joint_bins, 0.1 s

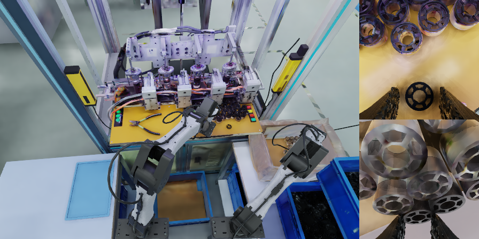R joints -47 150 117 -76 12 -10, 253 -513 39, -37 9 -92, -55 -82 14, 25. L joints -35 112 92 -41 -1 -2, 403 -83 221, 41 -25 -88, -53 -85 0, 39. Camera -96 46 1015, 57 -1 -82, -2 -100 0

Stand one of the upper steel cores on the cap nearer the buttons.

129 125 130 125 128 128 48 133 113 114 134 135 137 105
